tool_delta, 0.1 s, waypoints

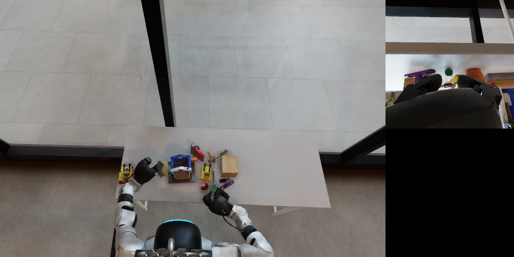R 121 1083 218, -4 65 76, -100 -3 -2, 25, tips -20 72 128, -21 103 123, -51 43 53. L -130 1014 325, 61 57 54, 59 -79 16, 11, tips 19 73 123, 13 85 122, 47 33 51. Camera 1110, 1 89 45, 100 -2 0

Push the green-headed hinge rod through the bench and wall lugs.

R500500505499501501496t500499500i500501500 L500500500500500500489t500500500i500501500
